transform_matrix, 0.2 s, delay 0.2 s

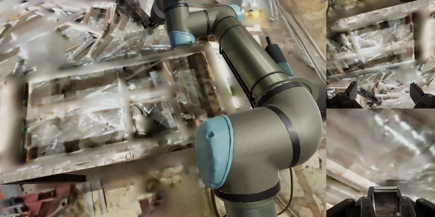R 904 128 30, 39 29 -87, -60 80 0, 35. L 375 361 420, 48 1 -88, 2 100 2, 88. Camera 282 57 670, 35 2 -93, 3 -100 -1
right matrix: -0.700 -0.600 0.389 0.904 -0.522 0.800 0.295 0.128 -0.488 0.003 -0.873 0.030; gripper: 0.035
left matrix: -0.877 0.022 0.480 0.375 0.028 1.000 0.006 0.361 -0.480 0.019 -0.877 0.420; gripper: 0.088

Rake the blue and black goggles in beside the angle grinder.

right matrix: -0.707 -0.589 0.392 0.886 -0.513 0.808 0.290 0.084 -0.487 0.004 -0.873 0.029; gripper: 0.000
